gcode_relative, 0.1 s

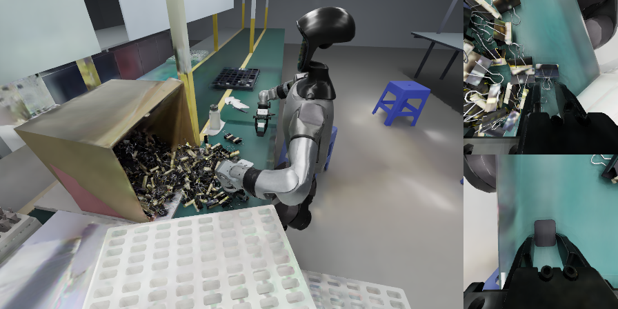R 147 -295 13, -3 42 -91, 100 6 0, 33. L 170 174 36, -17 -34 -92, -92 40 2, 21. Camera 87 655 586, 17 -77 -61, -98 -22 0

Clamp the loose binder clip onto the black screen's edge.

T1 G91 G1 X1.0 Y0.1 Z1.1 A0.0 B0.0 C0.0 S0.0
T2 G91 G1 X0.0 Y-0.9 Z2.7 A-0.5 B0.1 C-0.2 S0.0
